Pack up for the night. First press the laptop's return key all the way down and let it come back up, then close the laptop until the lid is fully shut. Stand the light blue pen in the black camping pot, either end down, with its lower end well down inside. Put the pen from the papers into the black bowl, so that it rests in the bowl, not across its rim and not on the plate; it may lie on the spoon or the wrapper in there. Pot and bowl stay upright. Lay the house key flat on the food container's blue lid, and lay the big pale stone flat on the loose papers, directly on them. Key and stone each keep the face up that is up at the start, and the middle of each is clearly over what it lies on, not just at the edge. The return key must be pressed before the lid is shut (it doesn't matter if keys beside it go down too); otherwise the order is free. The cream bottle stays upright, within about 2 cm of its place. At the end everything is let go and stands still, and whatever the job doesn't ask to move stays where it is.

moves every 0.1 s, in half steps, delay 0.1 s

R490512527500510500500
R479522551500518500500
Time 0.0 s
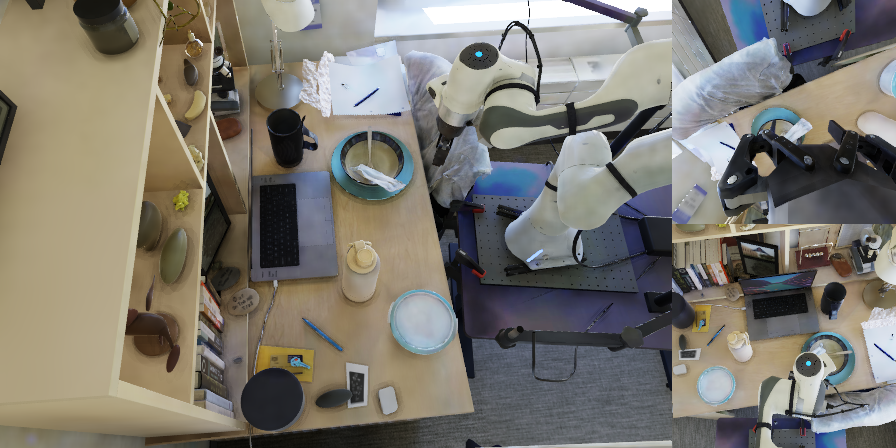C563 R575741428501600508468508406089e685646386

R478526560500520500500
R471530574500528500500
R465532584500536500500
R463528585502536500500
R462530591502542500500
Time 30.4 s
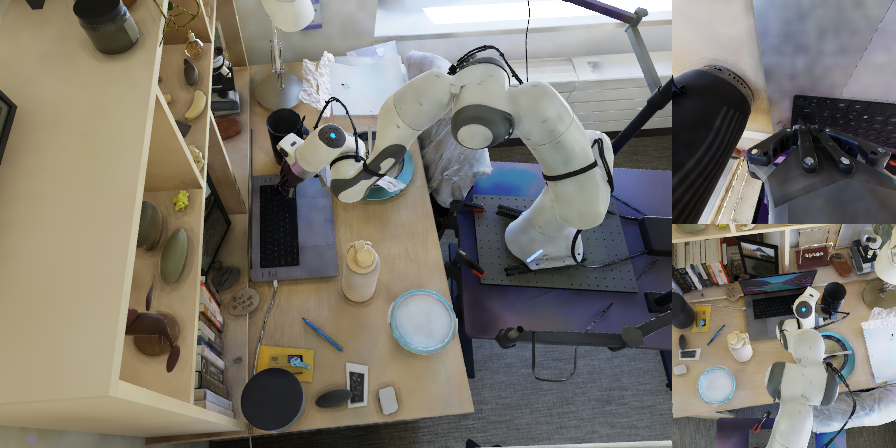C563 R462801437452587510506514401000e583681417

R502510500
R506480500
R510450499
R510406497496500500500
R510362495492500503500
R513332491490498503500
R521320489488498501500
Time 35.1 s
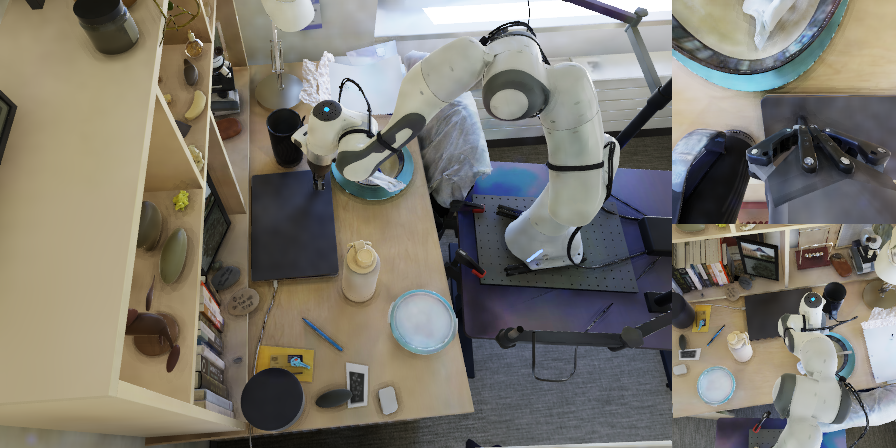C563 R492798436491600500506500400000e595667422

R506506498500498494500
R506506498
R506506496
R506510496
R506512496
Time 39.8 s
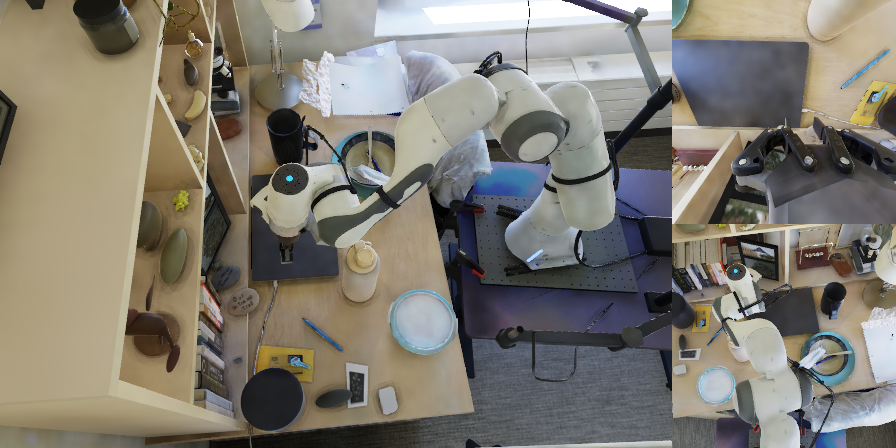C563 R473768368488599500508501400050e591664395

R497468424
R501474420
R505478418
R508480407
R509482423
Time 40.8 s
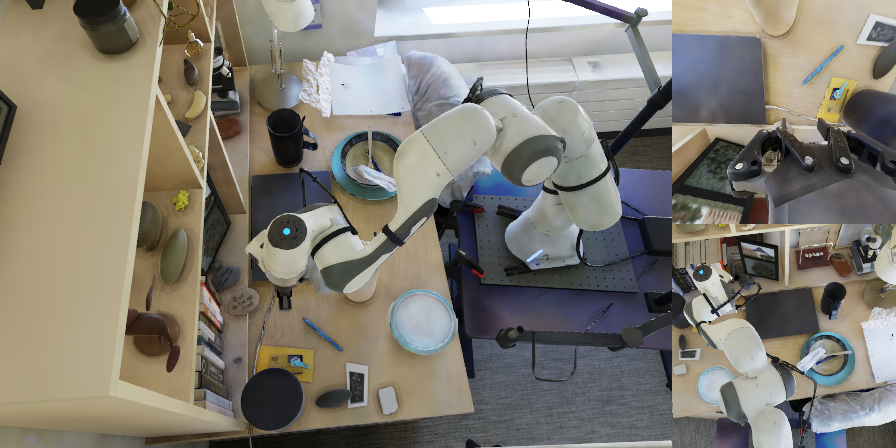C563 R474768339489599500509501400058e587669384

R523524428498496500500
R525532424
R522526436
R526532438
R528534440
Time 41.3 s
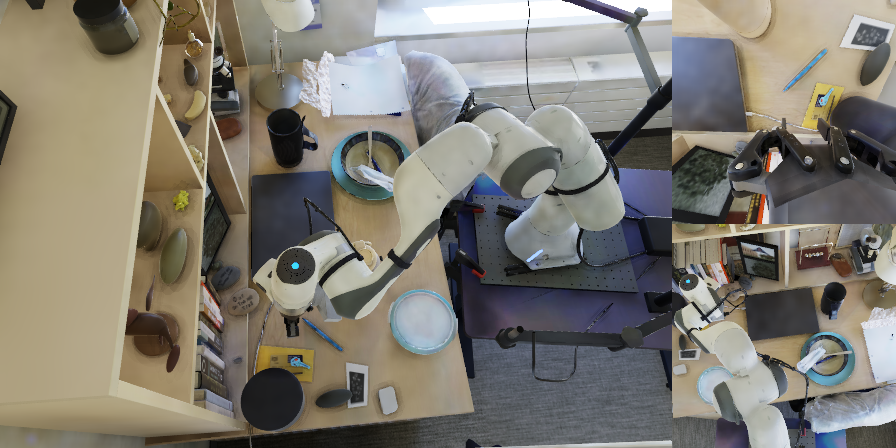C563 R478776326489599500510501400058e586673379

R530538440
R534544436498496502500
R534542440
R531534450
R526524460
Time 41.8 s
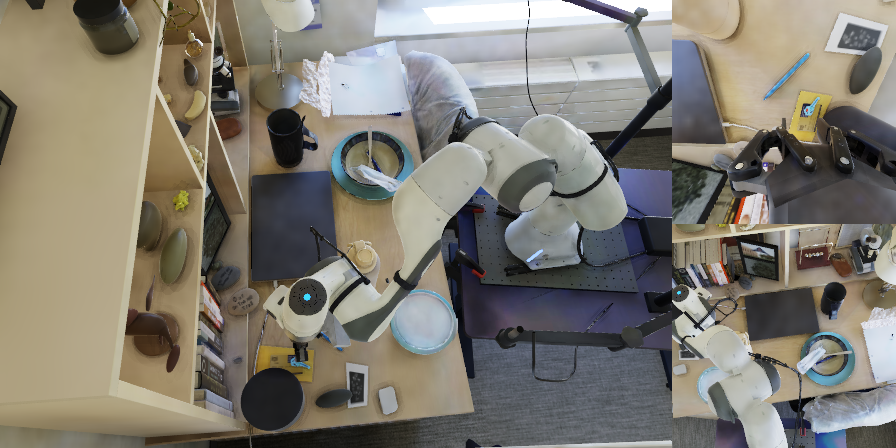C563 R483786314489599499511500401058e584677374

R520516469
R516510475
R515504479
R511498485
R509496487
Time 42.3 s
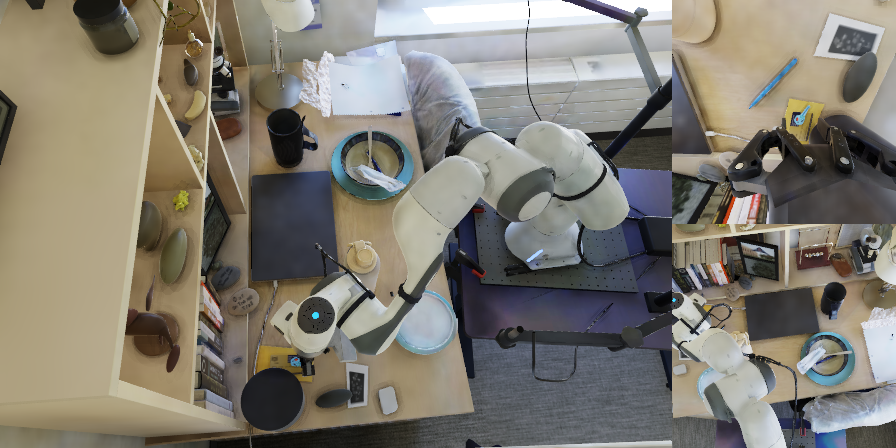C563 R486792308489599499511500401058e583679371

R509496487
R509496485
R511498483
R509498483
R507494488
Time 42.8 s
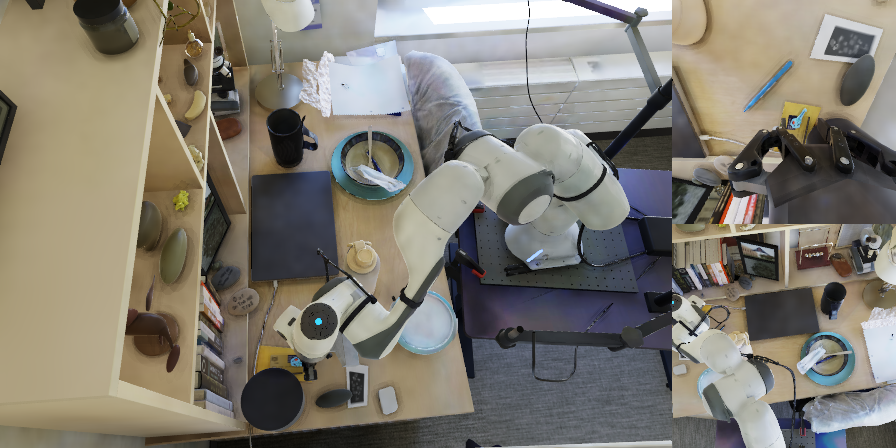C563 R487794306489599499511500401058e583680370

R504490494
R502486496
R500484498
R502484498
R502484496
R502484498
R502484498
R504484498
R504486498
R504486498
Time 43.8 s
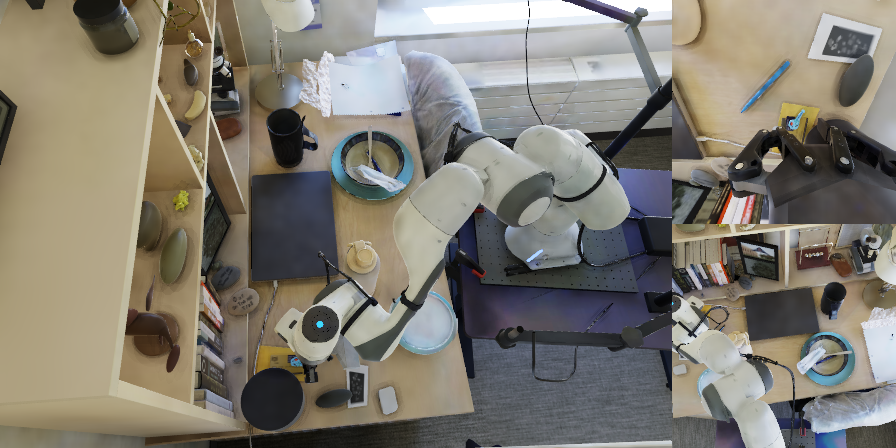C563 R487795305488599499511500401058e583681369

R504486498
R504486498
R504486498
R504486498
R506488500
R506490500
R506492502
R508494501
R508494501
R508510499500498500485
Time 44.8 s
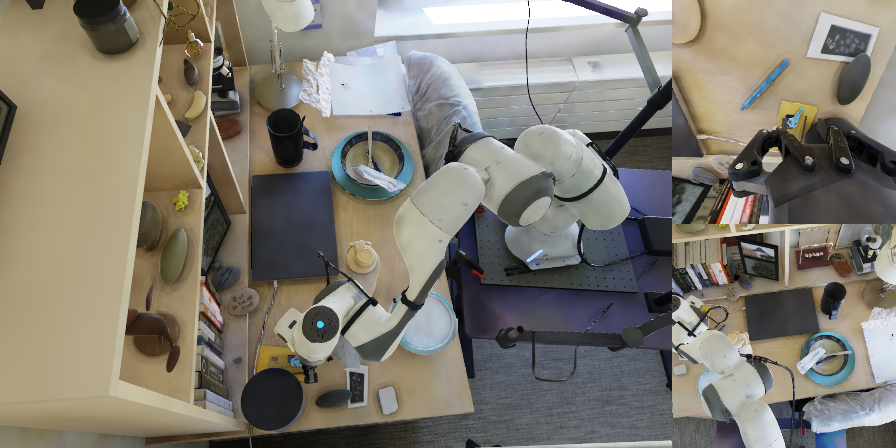C563 R487794305488599498511500401058e583681369

R508526497500498500485
R508540495500498500472
R506548496500498500481
R504548496500500500484
R502540498500500500492
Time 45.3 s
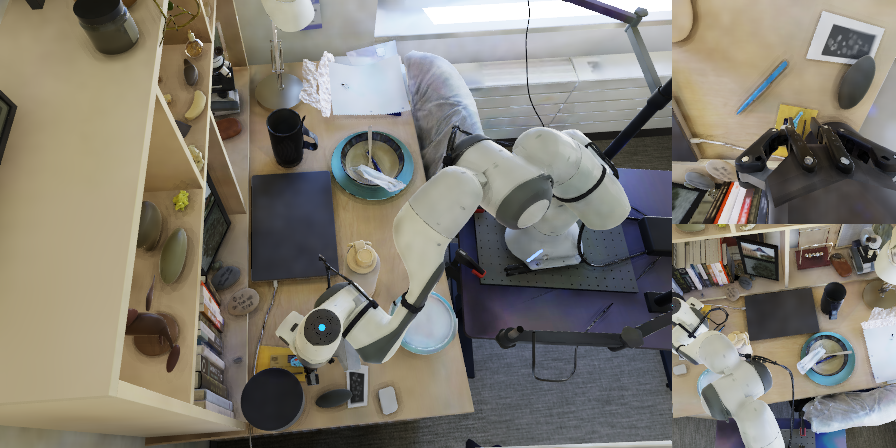C563 R488798304488599498512500401031e583682369

R500532498
R498526498
R496524498
R496524500
R494524498
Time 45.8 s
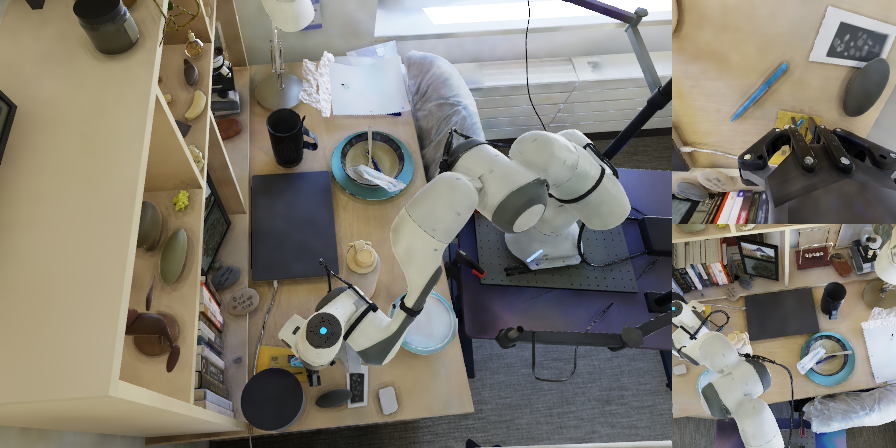C563 R489803304488599498512500401027e582684368

R494520498
R494514498
R494510498
R494508498
R494506498
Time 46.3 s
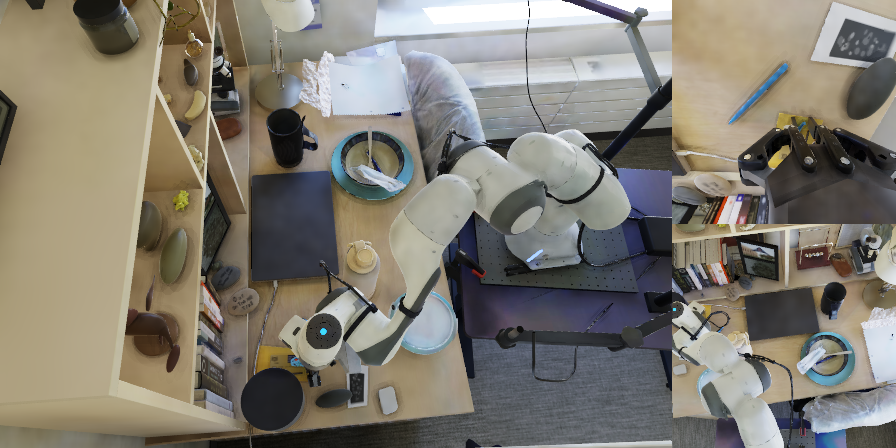C563 R489805304488599498512500401027e581685368

R494508498
R496508498
R498506498
R498506498
R498506498
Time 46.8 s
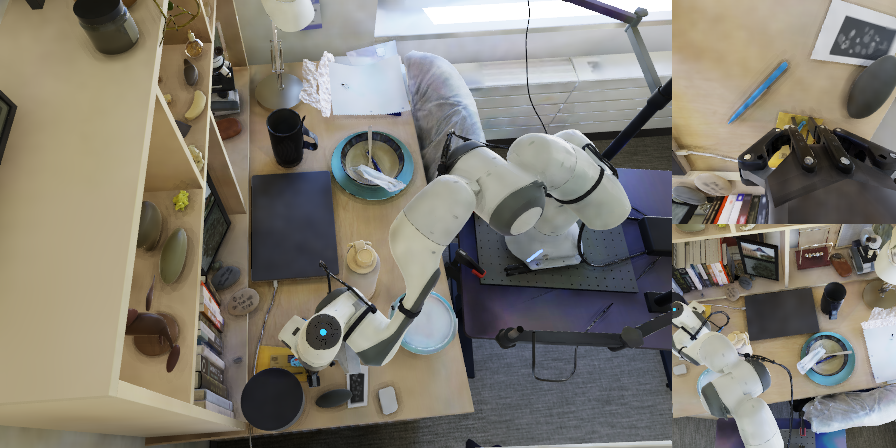C563 R488805304488599498512500401027e581686367

R498506500
R498506500
R498506500
R498506500
R498506500
R498506500
R498506500
R498506500500500500473
R500506500500500500473
R500506500500500500476
R504508498500500498486
R504508498500500498493
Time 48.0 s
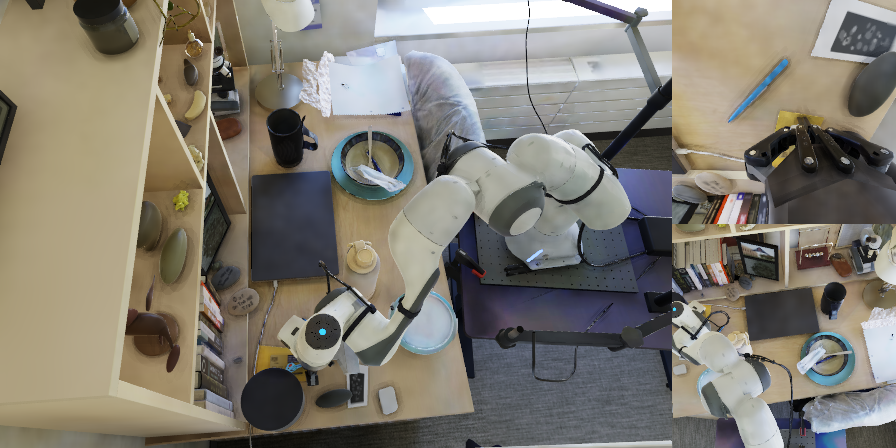C563 R488805304487599498512500401007e581686367

R504508498500500498493
R504506500500500498493
R504506500
R506506500
R506506500
R506506500
R504506500
R504506500
R506506500
R506506500
R504506500
R506506500
R506506500
R506506500
R512482499
R520458501
R544426495
R570394492
R600372490
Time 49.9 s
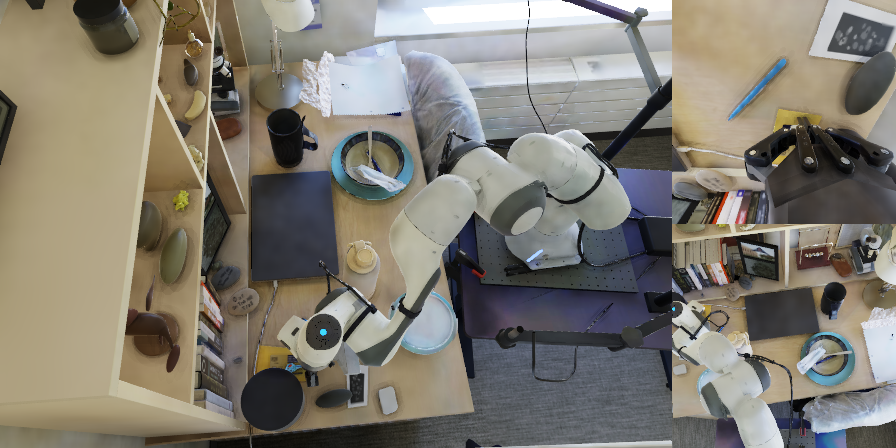C563 R488802302487599498512499401007e582684367

R622362492
R607394505504500494493
R621406518504502494493
R632414528504502494493
R640426533503502492493
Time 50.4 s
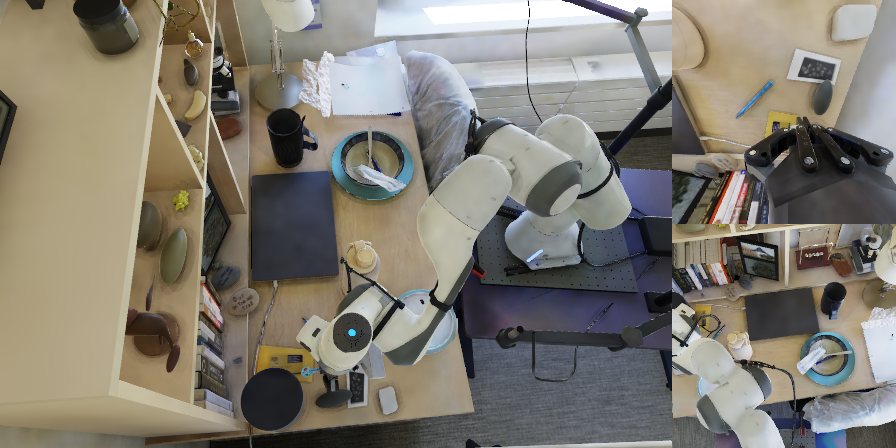C563 R500784298485599498513499401007e592669369

R641432537502502494493
R635438542
R629446548
R627452550
R624458552
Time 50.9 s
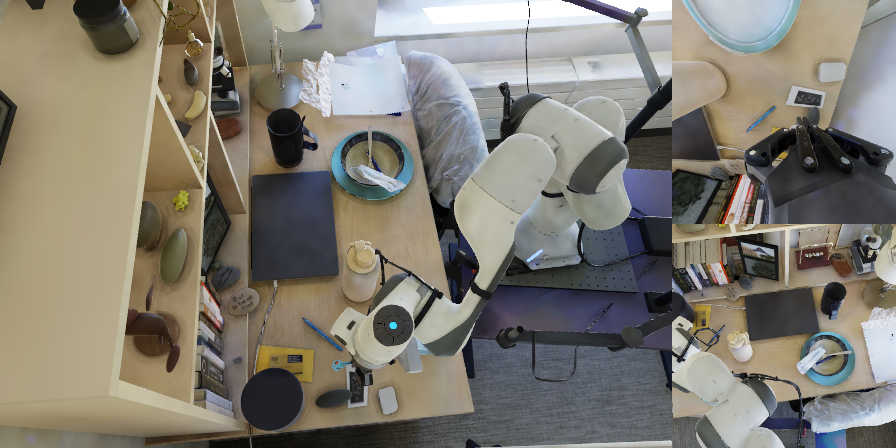C563 R519776301487599499512501401007e605656373

R622464556
R622470560
R616474561
R614480567
R613486571
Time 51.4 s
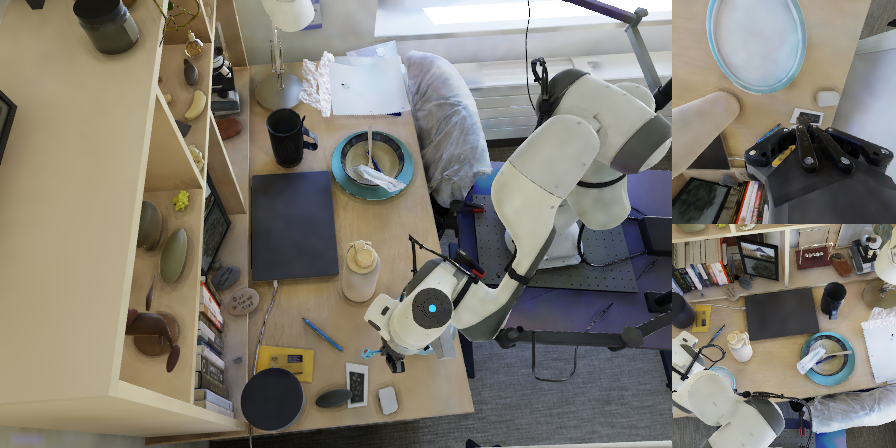C563 R536772307488599499511500401007e618647377

R612488565
R612492567
R605498575
R595502576
R593506580
